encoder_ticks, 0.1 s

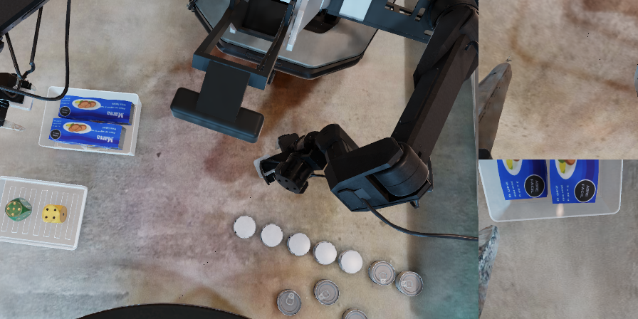R joints -40 121 -102 40 42 -135, 327 -523 204, -5 29 -95, 99 17 0, 93. L joints -33 116 -43 -43 19 34, 248 128 160, 13 -16 -98, -76 -65 1, 88. Camera 434 66 1144, -16 -5 -99, -32 95 0
1598,3426,891,2502,2531,507,93,1676,3368,1564,1561,2259,2429,88

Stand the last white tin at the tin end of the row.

done
